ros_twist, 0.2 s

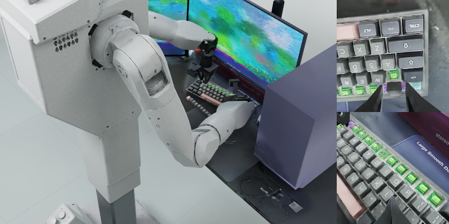R 613 -45 37, 42 66 -63, 84 -54 0, 0. L 616 132 49, -4 -1 -100, -10 99 0, 28. Base. Camera -638 -1107 1563, 46 55 -70, 77 -64 0

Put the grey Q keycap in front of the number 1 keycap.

right_twist: {linear: {x: -0.001, y: 0.000, z: 0.002}, angular: {x: 0.00, y: 0.00, z: 0.00}}
right_gripper: {position: 0.000}
left_twist: {linear: {x: 0.003, y: 0.008, z: -0.005}, angular: {x: 0.00, y: 0.00, z: 0.01}}
left_gripper: {position: 0.022}
cmd_vel: {linear: {x: 0.000, y: 0.000}, angular: {z: 0.00}}
